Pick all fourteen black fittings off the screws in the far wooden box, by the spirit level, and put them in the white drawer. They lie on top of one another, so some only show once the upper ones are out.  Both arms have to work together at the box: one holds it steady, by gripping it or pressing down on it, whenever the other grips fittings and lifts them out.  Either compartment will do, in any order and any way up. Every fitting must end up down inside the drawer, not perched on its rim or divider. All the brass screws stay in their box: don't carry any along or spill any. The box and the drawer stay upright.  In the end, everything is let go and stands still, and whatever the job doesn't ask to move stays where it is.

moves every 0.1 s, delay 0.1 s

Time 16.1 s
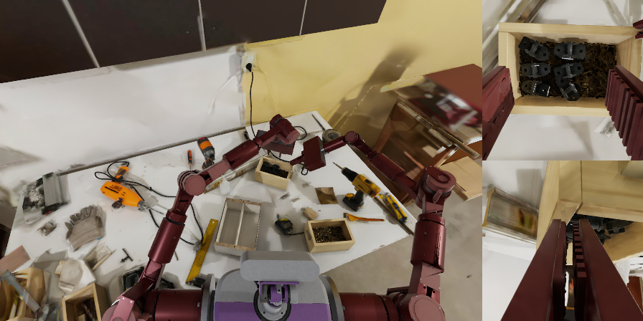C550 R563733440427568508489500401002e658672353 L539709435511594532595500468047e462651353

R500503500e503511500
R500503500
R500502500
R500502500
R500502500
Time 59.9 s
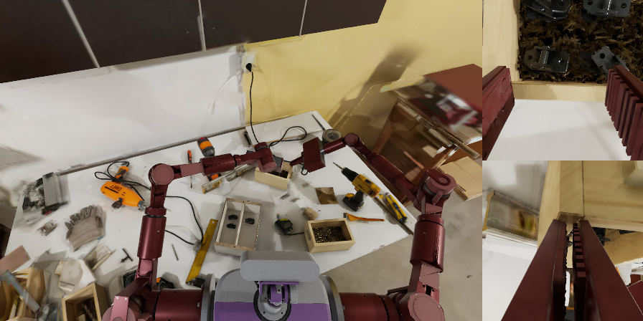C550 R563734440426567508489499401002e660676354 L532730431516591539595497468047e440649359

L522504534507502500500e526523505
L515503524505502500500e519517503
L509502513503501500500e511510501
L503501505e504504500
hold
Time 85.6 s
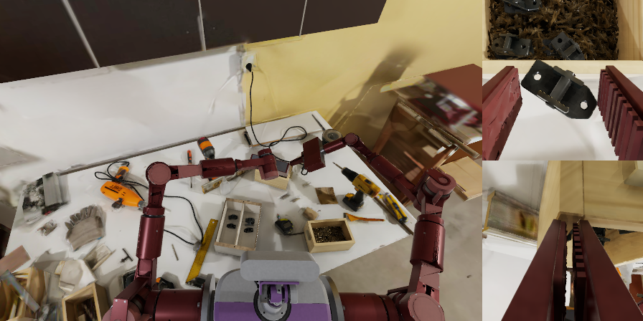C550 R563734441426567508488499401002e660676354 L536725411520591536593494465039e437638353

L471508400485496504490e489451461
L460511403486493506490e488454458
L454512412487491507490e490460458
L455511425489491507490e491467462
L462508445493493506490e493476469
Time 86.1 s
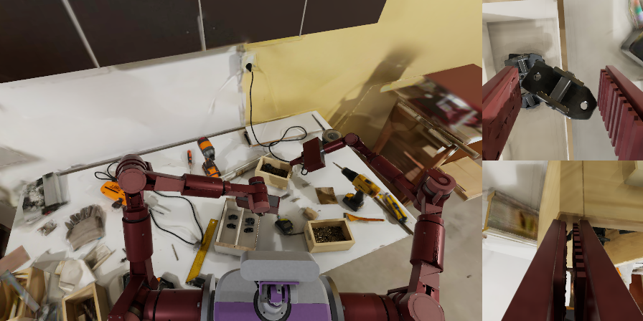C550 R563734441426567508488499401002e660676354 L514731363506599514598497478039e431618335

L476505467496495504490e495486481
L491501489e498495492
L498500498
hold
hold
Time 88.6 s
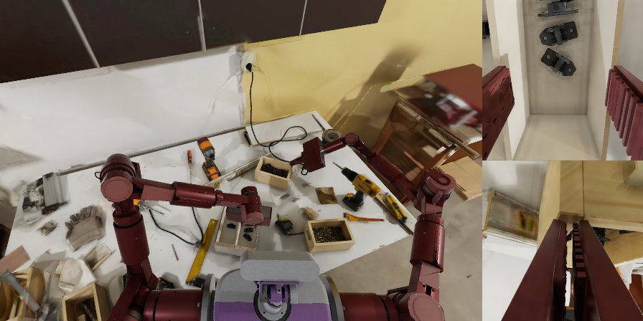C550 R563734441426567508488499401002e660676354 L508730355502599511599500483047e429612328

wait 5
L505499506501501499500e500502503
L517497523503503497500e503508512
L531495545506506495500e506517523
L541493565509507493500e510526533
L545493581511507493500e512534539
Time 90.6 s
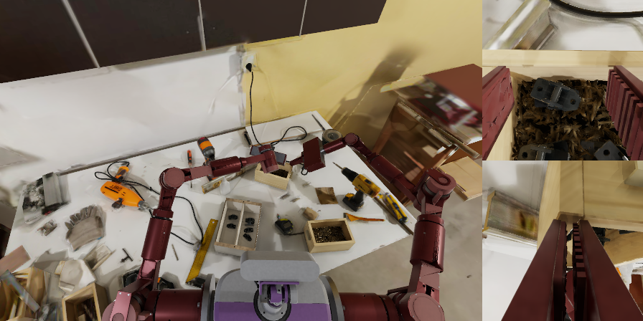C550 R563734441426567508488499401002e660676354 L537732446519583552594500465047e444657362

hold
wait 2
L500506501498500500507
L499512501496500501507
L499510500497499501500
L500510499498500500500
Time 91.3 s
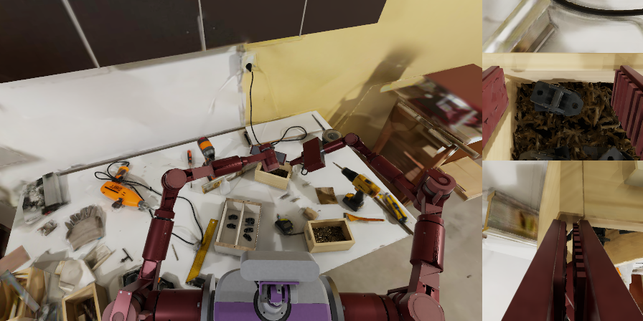C550 R563734441426567508488499401002e660676354 L538734447519584550594500465054e445659363

L500513500497500501500
L499514500497500501500
L499512500
L497511501
L498510501
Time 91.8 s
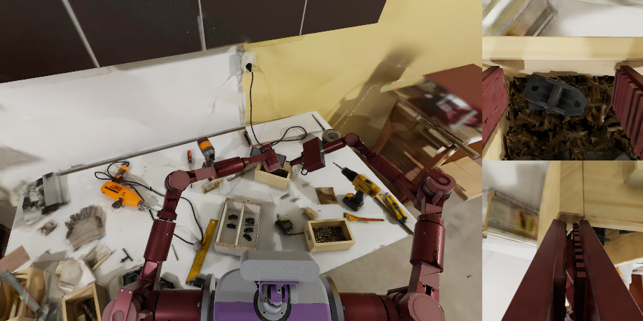C550 R563734441426567508488499401002e660676354 L537739447518586547594500465054e447663364

L499509500
L500510500
L500511500
L500511500
L500510500
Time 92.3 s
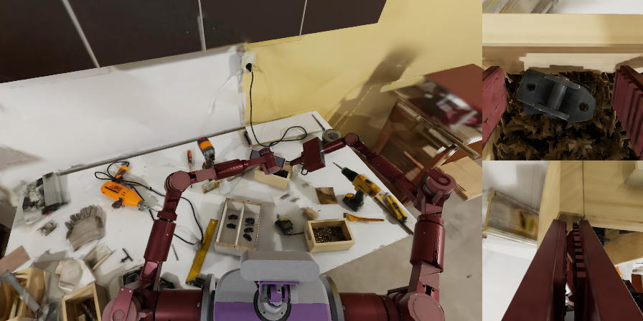C550 R563734441426567508488499401002e660676354 L537744447518586547594500465054e447665364

L500506500500500500460e499508502
L500502500500500500460e499506502
L500501499499500500461
L500500500499500500461
L500500500500500500461
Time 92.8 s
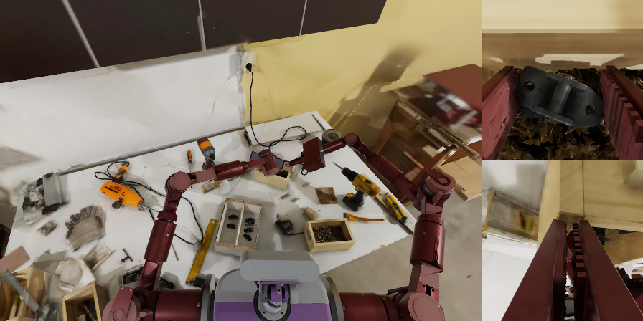C550 R563734441426567508488499401002e660676354 L537747447518586547593500464040e446667365

L500493499
L500486499
L500467498
L500450496
L498454487
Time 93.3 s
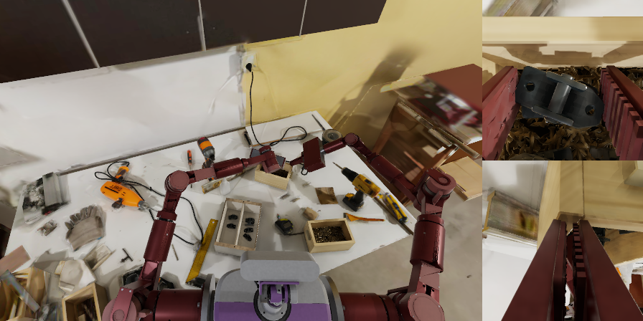C550 R563734441426567508488499401002e660676354 L537734446517587547593500464040e445663364

L494467478
L495483485
L498495497
L501499500
hold
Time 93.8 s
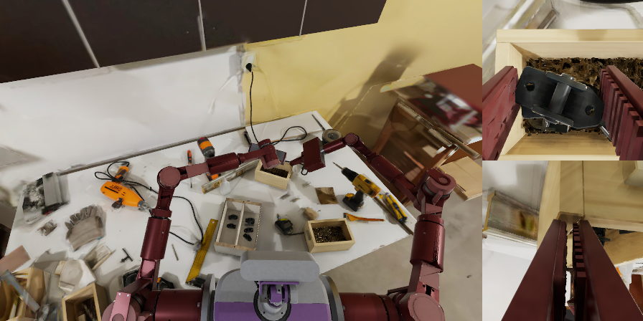C550 R563734441426567508488499401002e660676354 L535726440517586547593501464040e442654361

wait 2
L501500494e499496499
L504498477496500499490e497487495
L507496454492501498490e494476490
L506495434490502498490e490465484
L499498417488501500490e488458477
L489502405486499502490e488454472
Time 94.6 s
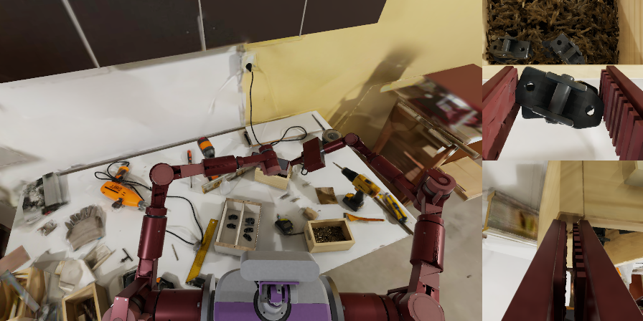C550 R563734441426567508488499401002e660676354 L537725417520591535593494464040e438644356

L477506399485497504490e487453467
L465509398484495506490e486454463
L457510403485493507490e487458461
L454511412487492507490e487464462
L456510427490492507490e489471467
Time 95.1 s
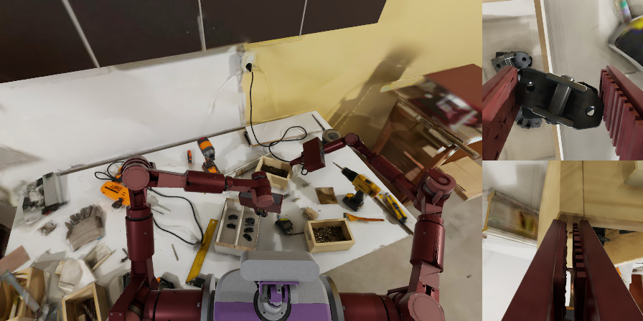C550 R563734441426567508488499401002e660676354 L519730365508599509596494474040e432622340

L463507446493493506490e493479474
L477504469496496504490e496488484
L492501489498498502490e499496494
L499500498
hold
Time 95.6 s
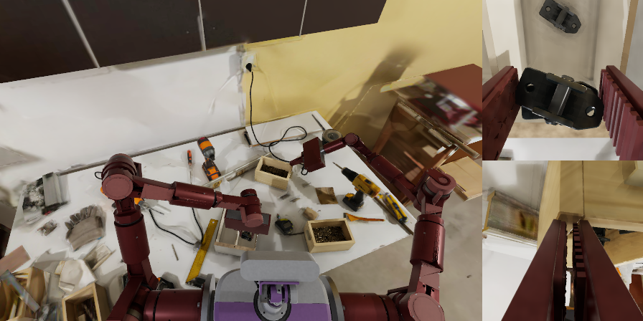C550 R563734441426567508488499401002e660676354 L506733346500600500598500482040e428614330

hold
hold
L500513501e505502503
L500541502e519508510
L499560500e528513515
L498550497e524512513
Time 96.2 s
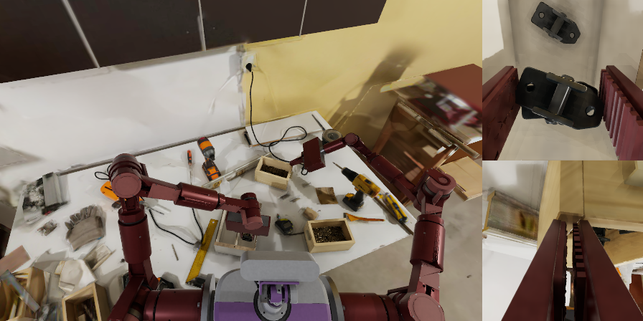C550 R563734441426567508488499401002e660676354 L506743347501600500599499483040e432615332

L498522497e511506505
L499505499
hold
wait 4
L500499500500500500514
L500499500500500500508
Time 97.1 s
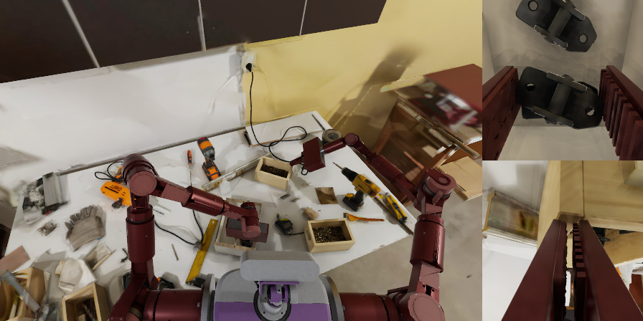C550 R563734441426567508488499401002e660676354 L506753346500600500599500483041e436617334

L500478500500500500506
L500458500
L502449501
L501449501
L501470500e483499498
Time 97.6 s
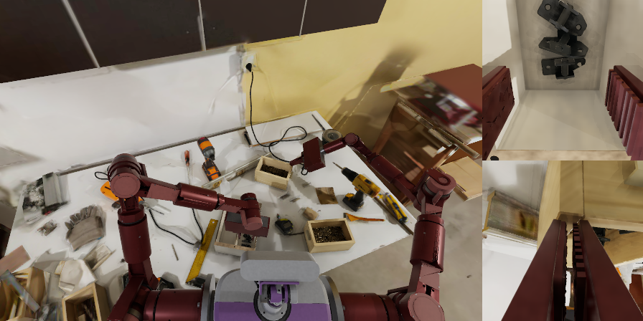C550 R563734441426567508488499401002e660676354 L505737346499600500599501483047e430615332

L501492500e492503504
hold
hold
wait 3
L504499506501501499500e500502502
L515497522502502497500e504507510
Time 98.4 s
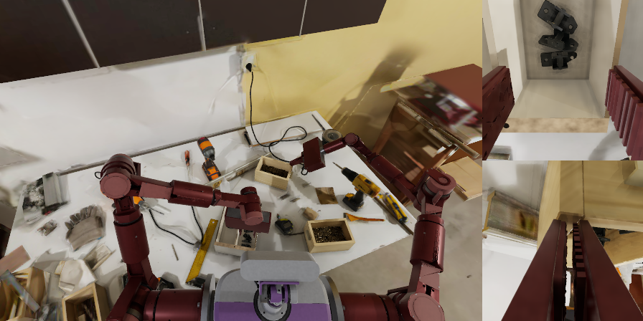C550 R563734441426567508488499401002e660676354 L506731347501600500599499483047e427615332

L528496543505505496500e510515519
L539495564507506494500e516522527
L543495579509506494500e519529531
L541497590511506494500e522535534
L536500594512506495500e523540533
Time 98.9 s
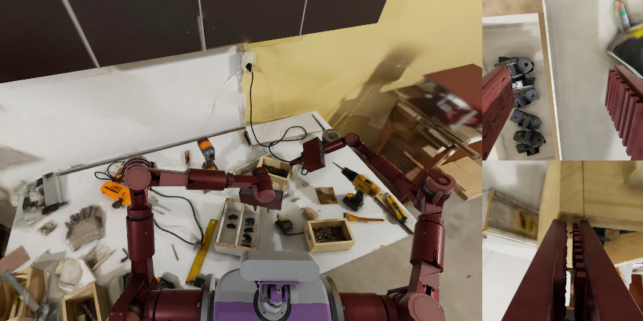C550 R563734441426567508488499401002e660676354 L525728377511599512596493473047e434625343

L527503595512504498500e524543531
L518506590511503500500e524543527
L509508580510502501500e521540522
L502509566509501501500e516535517
L499508548507500502500e512527512
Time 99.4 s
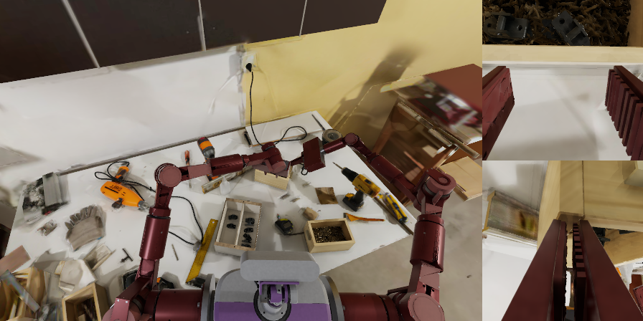C550 R563734441426567508488499401002e660676354 L537729423515594532594497465047e445645356

L499506527504500501500e508517506
L499503510e503506502
L499501502
hold
hold
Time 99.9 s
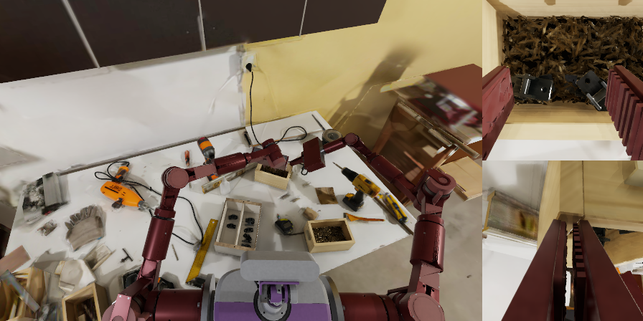C550 R563734441426567508488499401002e660676354 L536731433514592537594500465047e449652359

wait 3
L506502498499500501511
L511504497498500501511
L514506496497500501500
L513505496
L514506496498500501500
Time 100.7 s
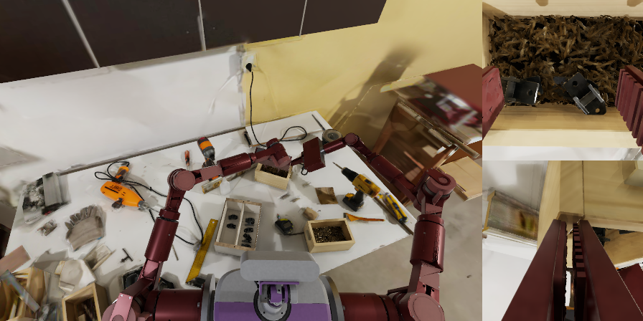C550 R563734441426567508488499401002e660676354 L540733433512593535594500465058e454654358

L514505496497500501500
L511505496
L505509498497500501500
L501513500495500502500e511521503
L501515499494500501500e513523503
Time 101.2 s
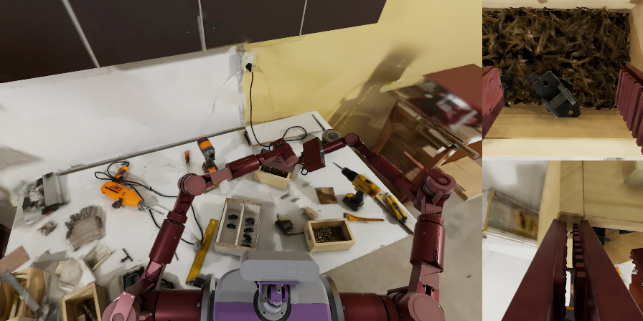C550 R563734441426567508488499401002e660676354 L545736431510595530594501465058e461660357

L500513499497500500500
L498511501
L499509501
L500508500
L500508500
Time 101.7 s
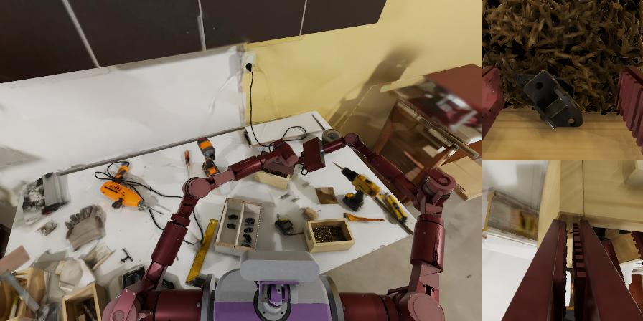C550 R563734441426567508488499401002e660676354 L545742431510596526594500465058e464665358

L500508500
L500507500
L500507500
L501504499
L503501499
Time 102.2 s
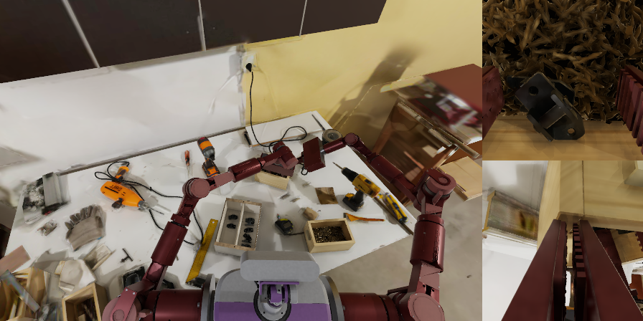C550 R563734441426567508488499401002e660676354 L545745431510596527594500465058e464667359

L504500498e504507500
L504501498e504508500
L505501498
L505500498
L503497498
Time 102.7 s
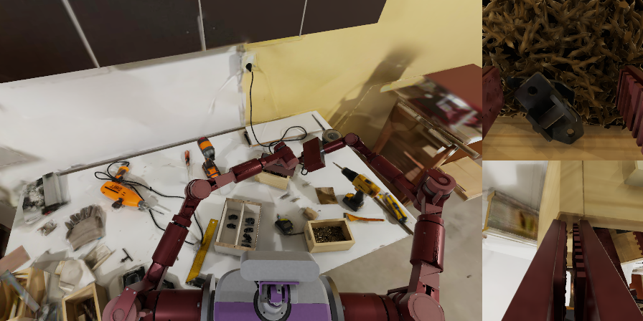C550 R563734441426567508488499401002e660676354 L546745432509596527594501466058e464668359

L501494499
L497495501
L494497502
L495500501
L496502501
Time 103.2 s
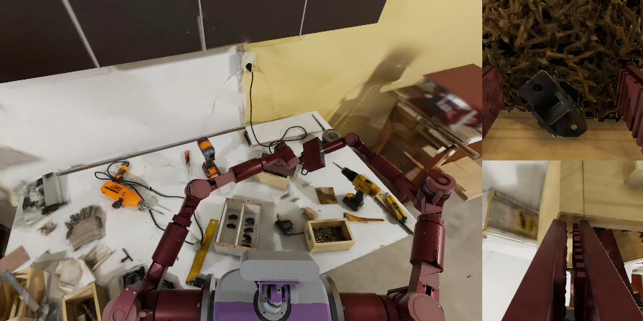C550 R563734441426567508488499401002e660676354 L545744431510596526594500465058e464668359

L498504501
L499506501
L499508500
L498508500
L499504500500500500460
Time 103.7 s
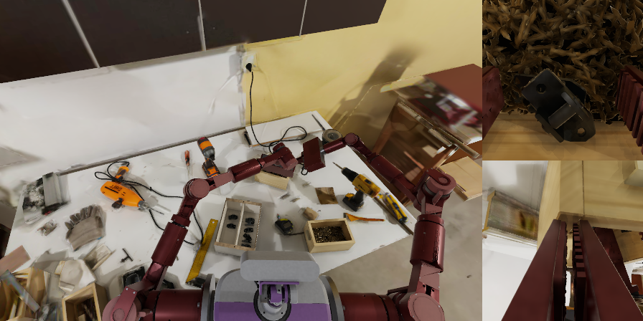C550 R563734441426567508488499401002e660676354 L545747431510596526594500465058e463668360

L500501500500500500460
L500500500500500500461
L500500500500500500462
L500500500500500500462
L500493500
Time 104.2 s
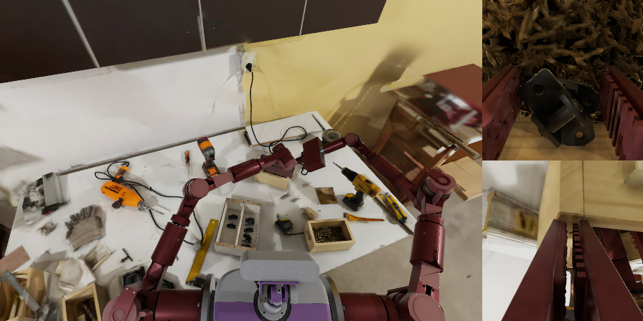C550 R563734441426567508488499401002e660676354 L545747431510596526594500465039e460666360

L500486500
L497467501505500498490
L495449501511500496490e468463499
L488452488514500496490
L483465473514500496490
L488481482508501498490
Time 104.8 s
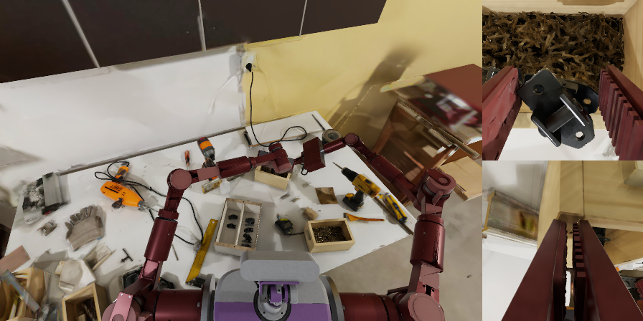C550 R563734441426567508488499401002e660676354 L542729427515590540594500466039e450654359

L495493497
hold
hold
hold
L497500496499500500490e497498499
L487502485496499500490e489491497
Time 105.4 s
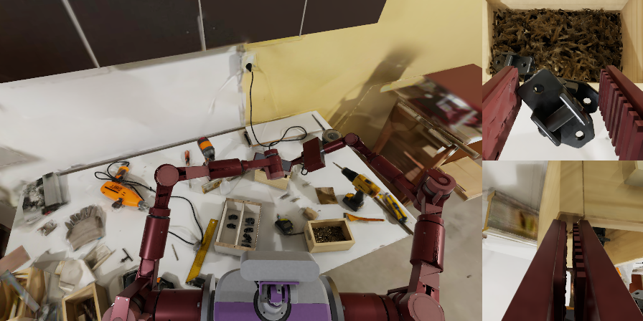C550 R563734441426567508488499401002e660676354 L539725424516588544594500465039e442646358

L474505470492498501490e480483493
L461505456489497502490e471476489
L452506444487495503490e464471484
L445506435486494504490e460470480
L441507427485494504490e458470476
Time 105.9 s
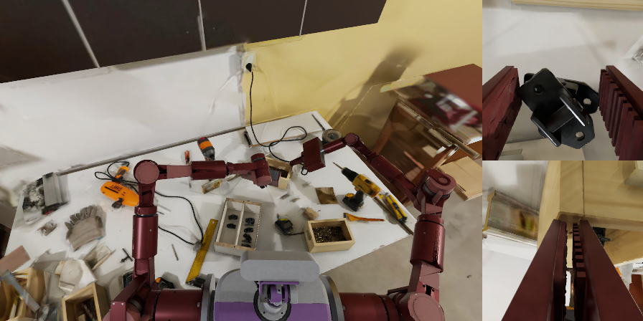C550 R563734441426567508488499401002e660676354 L521729403511595528595498470039e429637353

L441506424485493504490e457473474
L444505427486493504490e460477473
L452504435488495503490e466482475
L464502449491496502490e474487480
L479501469494497501490e485493488
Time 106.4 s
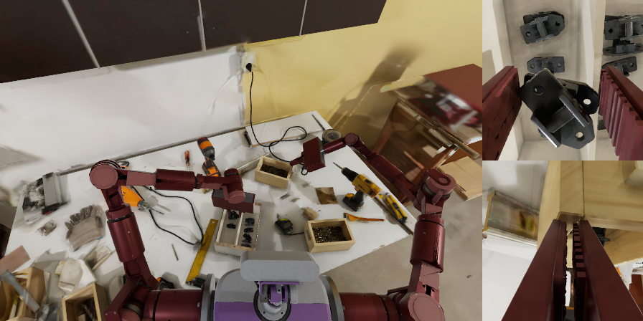C550 R563734441426567508488499401002e660676354 L491733367501600504598500481039e410625342

L492500489e494498496
L499500498
hold
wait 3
L500513502e504502504
L500543503501499501490e513510515
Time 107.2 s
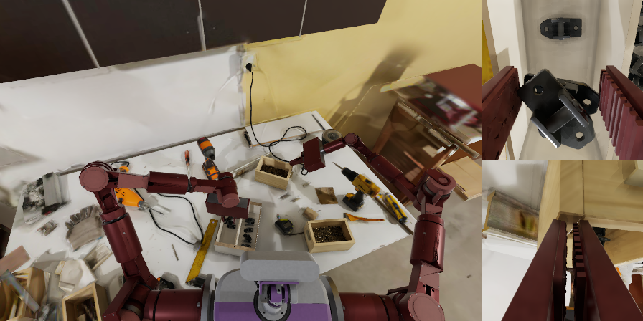C550 R563734441426567508488499401002e660676354 L488734362501600500599499483039e407624340

L499564500e520516522
L499554495499501500490e516515518
L499524496e507507508
L500505499
hold
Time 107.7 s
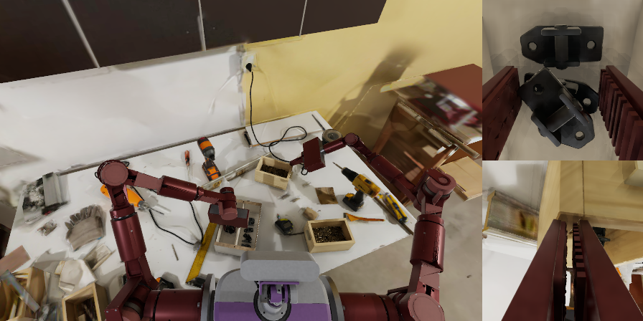C550 R563734441426567508488499401002e660676354 L487754362500600500599500484039e413629346

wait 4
L500499500500500500514
L500499500500500500509
L500477500500500500506
L500455500
L501446501
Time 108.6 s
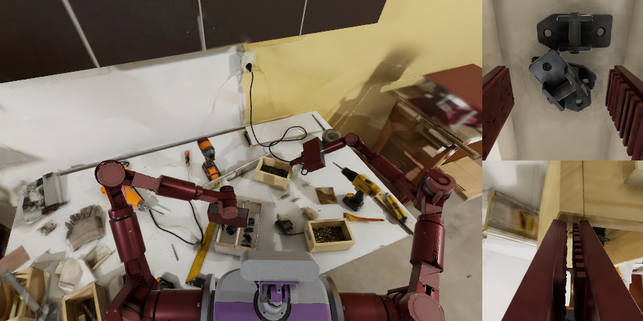C550 R563734441426567508488499401002e660676354 L487746361500600500599500483047e411627344

L500446500
L500468501
L501491501
hold
hold
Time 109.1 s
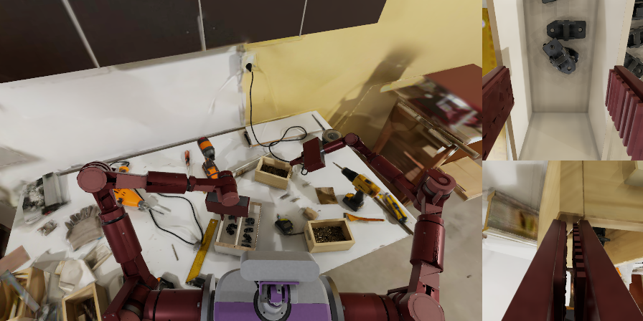C550 R563734441426567508488499401002e660676354 L488731362501600501599500483047e407624340

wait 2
L504500507501501500500e502502502
L515499525504502498500e509506509
L529499549508503496500e516512518
L539499569511505495500e525519525
L546500582513506495500e531525529
L548501589515506495500e535531531
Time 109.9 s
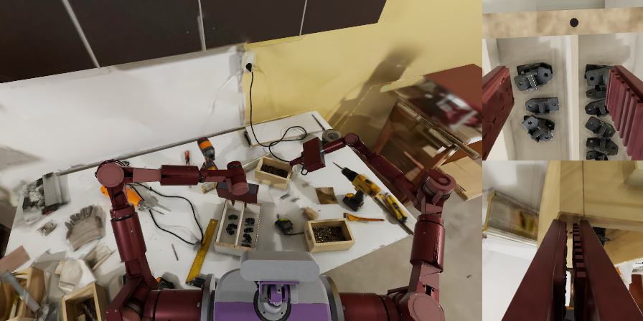C550 R563734441426567508488499401002e660676354 L504730389508598516597496476047e416631348

L547502589515506496500e536535529
L543502585515505498500e537537526
L537503575514504499500e534536522
L529504561512504499500e528531516
L520504545509503499500e521524511
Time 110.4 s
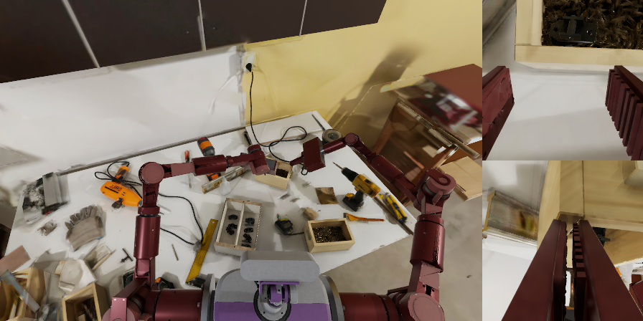C550 R563734441426567508488499401002e660676354 L525731428515591538594498467047e432646359

L511502526505501500500e513515506
L504501509e506507503
hold
hold
hold
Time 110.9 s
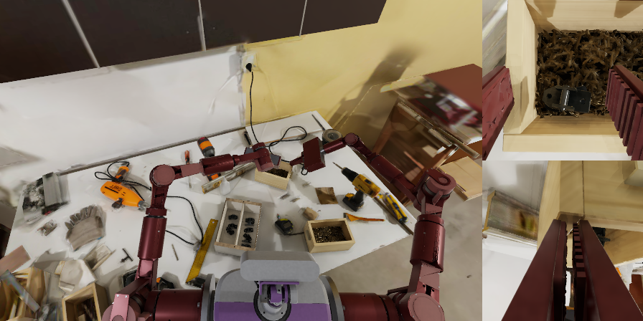C550 R563734441426567508488499401002e660676354 L529731437516588544594500465047e438652361

hold
L501506500497500501462
L502512499493500502462
L502511499494500502483
L502511499496500501500
L501513500495500501500
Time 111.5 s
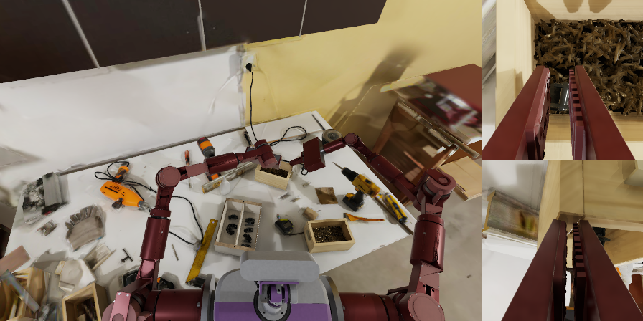C550 R563734441426567508488499401002e660676354 L529735437514591538594500465009e442656362

L500515500494500502500
L501511499496500501500
L501508499
L500507500
L500507500
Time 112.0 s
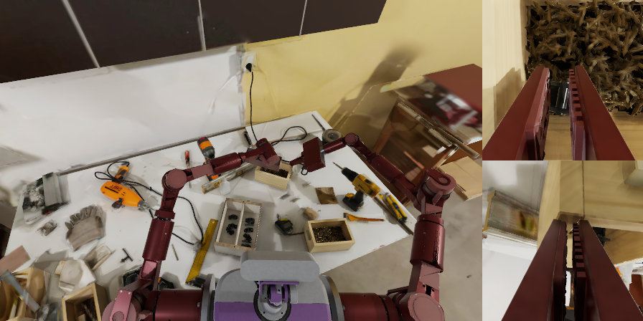C550 R563734441426567508488499401002e660676354 L530740437512594532594500465009e445660363

L500506500
L502504500
L505501499
L505500499
L506500499
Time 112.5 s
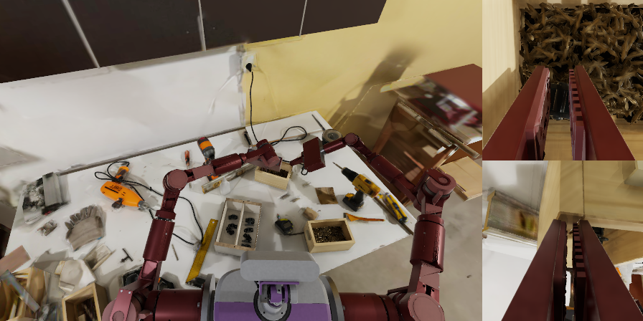C550 R563734441426567508488499401002e660676354 L531741438513594533594500465009e446661363

L506500499
L506501499
L504496499
L502491499
L501487498495500502540
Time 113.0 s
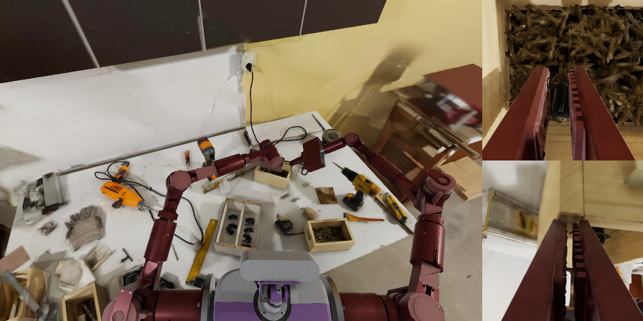C550 R563734441426567508488499401002e660676354 L533741437512594532594500465009e450663363

L501486497489500504540e535518496
L504485497492500502527e528513496
L505487497497500501509
L502491499
L501497499
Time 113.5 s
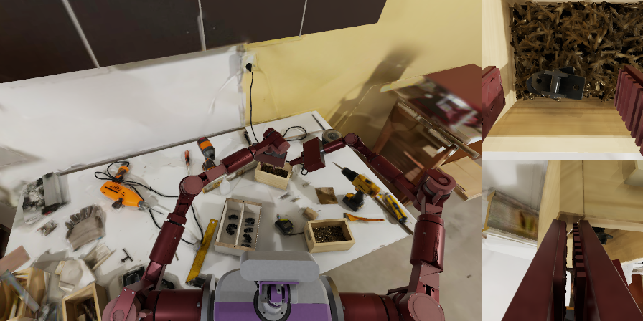C550 R563734441426567508488499401002e660676354 L534734436508597523594501465057e458665361

hold
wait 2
L501503499
L501506499
L501511499
L500513500499500500500
